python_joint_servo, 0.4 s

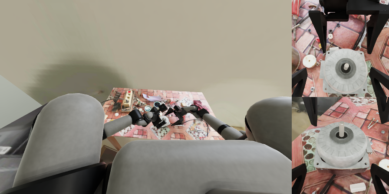R joints -6 37 -20 -78 9 -30 -92, 399 -115 41, -34 84 -43, 93 37 0, 89. L joints -11 45 -55 -125 16 34 -9, 390 -53 85, 32 -69 -65, -91 -40 -2, 89. Torso joints 600. Base. Camera 64 60 633, 70 0 -72, 0 -100 0
right.servo_j([-0.104, 0.650, -0.348, -1.356, 0.157, -0.522, -1.609])
right.gripper.move(0.089)
left.servo_j([-0.189, 0.780, -0.961, -2.180, 0.280, 0.599, -0.160])
left.gripper.move(0.089)
torso.move(0.600)
base.move(0.000, 0.000, 0.000)

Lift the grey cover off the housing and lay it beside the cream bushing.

right.servo_j([-0.143, 0.616, -0.410, -1.282, 0.135, -0.560, -1.554])
left.servo_j([-0.174, 0.702, -0.964, -2.090, 0.240, 0.554, -0.185])
base.move(0.000, 0.000, 0.001)
